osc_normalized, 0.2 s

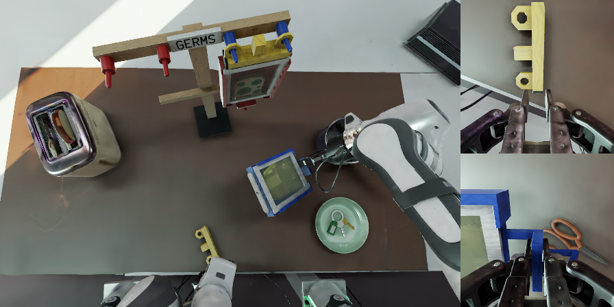R 537 -259 108, -23 49 -84, 35 -76 -54, 12. L 204 38 79, 0 1 -100, 42 -91 -1, 24. Camera 470 4 763, 15 -2 -99, 0 -100 2

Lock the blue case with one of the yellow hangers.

[0.000, 0.000, 0.000, 0.000, 0.000, 0.000, 1.00, -0.002, -0.003, 0.001, 0.000, 0.000, 0.000, 0.46]
